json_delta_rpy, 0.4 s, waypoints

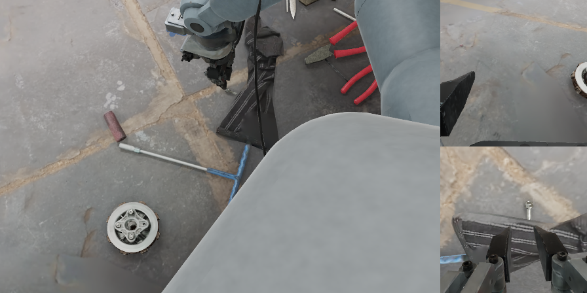R 395 -397 77, -13 -4 -99, 29 -96 0, 24. L 295 202 237, 80 -14 -58, -16 -99 1, 101. Camera 88 28 1203, 19 -25 -95, -80 -61 0

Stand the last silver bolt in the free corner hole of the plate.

{"right": {"position": {"x": 7.0, "y": -12.7, "z": -63.2}, "rotation": {"roll": -0.7, "pitch": 3.8, "yaw": -0.1}, "grip": 0.23}}
